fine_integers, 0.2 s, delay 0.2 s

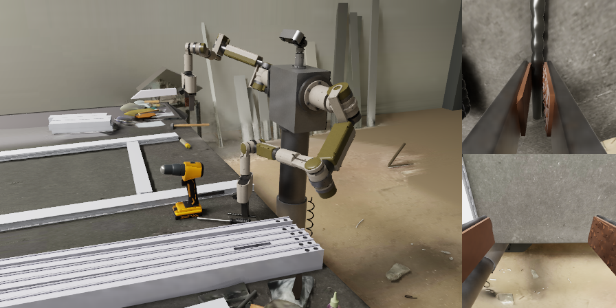R 430 -372 367, 1 -1 -100, 0 -100 1, 84. L 349 219 16, -1 2 -100, -54 -84 -1, 9. Camera 949 1675 865, -32 -88 -34, -94 35 0
43012,-37214,36730,31365,-10,179,8400,34865,21904,1601,-29978,8865,165,947

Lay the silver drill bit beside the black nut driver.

43018,-37221,36731,31362,-11,182,8400,34894,21842,1757,-29988,8882,159,2774
